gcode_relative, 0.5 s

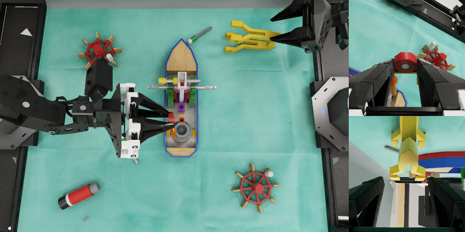R 212 -263 101, 8 73 -68, -100 9 -2, 46. L -48 22 201, 4 -96 -27, -88 -16 45, 23. Camera -133 2 687, 19 1 -98, 1 -100 -1

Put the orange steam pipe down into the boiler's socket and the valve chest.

T1 G91 G1 X-0.2 Y0.0 Z0.7 A0.0 B0.0 C0.0 S45.8
T2 G91 G1 X25.1 Y-15.2 Z-2.5 A0.7 B-18.1 C-7.3 S10.2
